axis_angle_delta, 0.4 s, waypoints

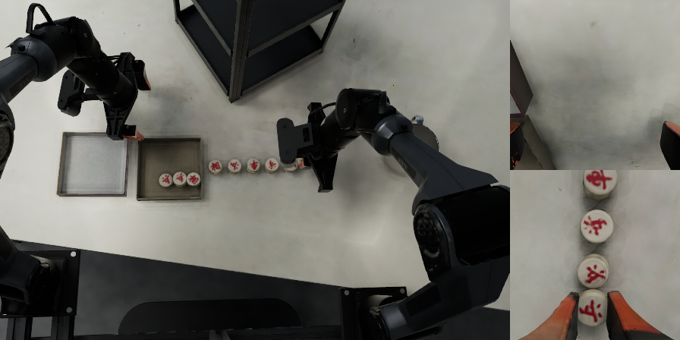R 274 -142 43, -7 18 -98, 98 18 -3, 23. L 331 184 29, 2 -32 -95, 100 5 0, 100. Camera -2 0 858, 28 -6 -96, 11 -99 9

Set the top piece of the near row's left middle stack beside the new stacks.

right position: 0.3 -1.3 -1.6; rotation: 0.16 -0.93 -0.33 0.6; gripper: 1.2
